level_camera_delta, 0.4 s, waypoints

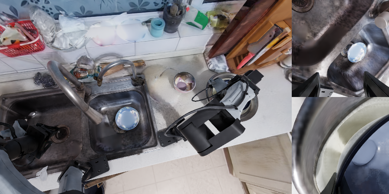R 420 630 234, 28 95 13, 85 -31 43, 5. L -321 583 55, 19 92 35, 46 -40 79, 59. Camera 907, 7 93 36, 100 -7 0

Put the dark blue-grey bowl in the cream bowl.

R503494502503500497495 L500508492494499499501
